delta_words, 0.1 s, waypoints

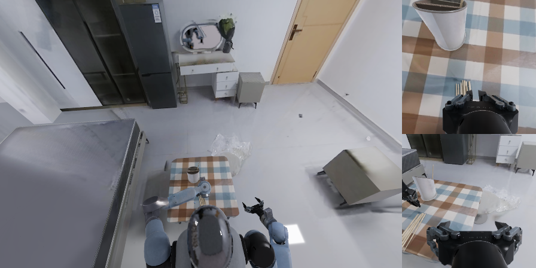R 320 1162 374, -27 58 77, 94 1 33, 103. L 0 1308 482, 1 97 25, 99 -4 12, 16. Camera 1412, -2 75 66, 100 3 0

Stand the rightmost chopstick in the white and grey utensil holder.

L left 3 down 26 away 2 tipnear 1 ccw 1 tipleft 1 close 1
